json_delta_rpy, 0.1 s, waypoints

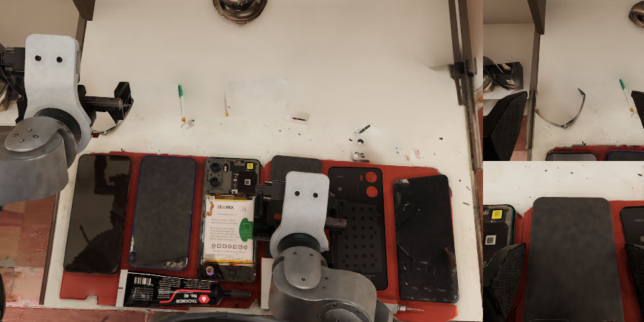R 260 -66 17, 76 -4 -65, -5 -100 0, 77. L 356 189 131, 76 -1 -65, -1 -100 0, 81. Camera 97 -1 676, 30 1 -95, 4 -100 0

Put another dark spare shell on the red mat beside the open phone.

{"right": {"position": {"x": 13.6, "y": -0.6, "z": 17.8}, "rotation": {"roll": 0.2, "pitch": 0.5, "yaw": 0.0}}, "left": {"position": {"x": -0.1, "y": 0.7, "z": 0.4}, "rotation": {"roll": 0.7, "pitch": 0.2, "yaw": -0.1}, "grip": 1.00}}
